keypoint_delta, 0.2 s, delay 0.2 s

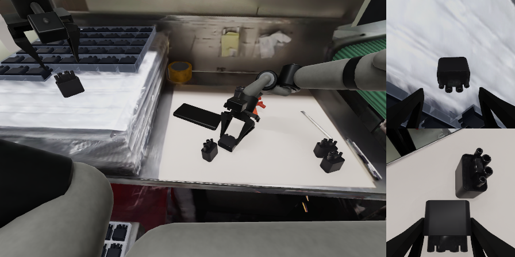R 109 424 381, -41 70 -58, -81 1 58, 48. L -295 193 404, -3 100 0, -76 -3 -64, 62. Base. Camera 456, 0 71 70, 100 0 0

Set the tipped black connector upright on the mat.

R498466480505539551518525530 L500500500497500497503500503
